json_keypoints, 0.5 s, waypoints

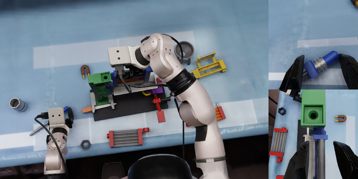R 347 54 236, -5 61 -79, 100 8 0, 34. L 299 279 17, 79 6 -61, 4 -100 -6, 51. Camera 86 37 952, 28 -3 -96, -10 -100 0
{"right": {"points": [352.8, -19.2, 330.4, 320.3, 52.3, 235.7, 374.3, 56.5, 235.9]}, "left": {"points": [203.9, 271.2, 90.1, 300.1, 243.6, 14.9, 297.6, 314.1, 19.1]}}

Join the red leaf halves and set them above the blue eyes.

{"right": {"points": [352.8, -19.3, 330.7, 320.4, 52.1, 235.9, 374.4, 56.3, 236.1]}, "left": {"points": [203.4, 272.0, 89.7, 299.6, 237.3, 14.0, 296.9, 321.6, 19.1]}}
